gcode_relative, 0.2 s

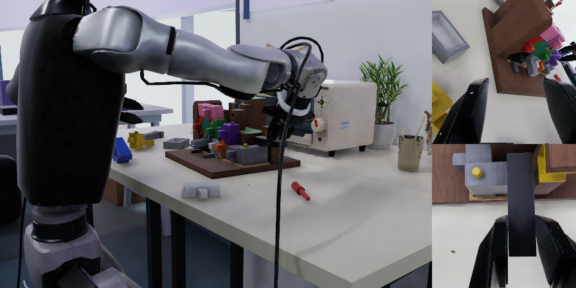R 373 -64 76, 7 59 -80, 99 -11 1, 22. L 238 303 99, 74 -60 -28, -26 -65 71, 47. Camera -232 -733 236, 55 81 -19, 83 -56 0

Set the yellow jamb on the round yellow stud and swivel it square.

T1 G91 G1 X-0.4 Y-0.5 Z-3.1 A0.0 B0.0 C0.0 S9.5
T2 G91 G1 X0.0 Y0.0 Z0.0 A0.0 B0.0 C0.0 S47.2
